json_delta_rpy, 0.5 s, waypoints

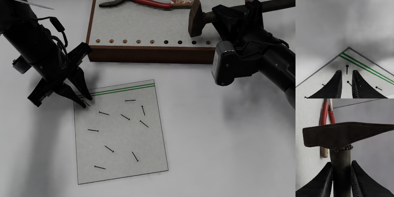R 464 -44 111, 77 62 -17, 26 -6 96, 21. L 339 214 23, -26 -41 -87, 81 -59 4, 12. Camera 3 3 707, 44 11 -89, 7 -99 -9

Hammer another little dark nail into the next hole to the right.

{"right": {"position": {"x": -4.1, "y": -2.0, "z": 10.8}, "rotation": {"roll": 5.5, "pitch": 3.0, "yaw": 0.8}, "grip": 0.00}, "left": {"position": {"x": -1.0, "y": -0.9, "z": -7.9}, "rotation": {"roll": -0.4, "pitch": 0.5, "yaw": -0.3}}}
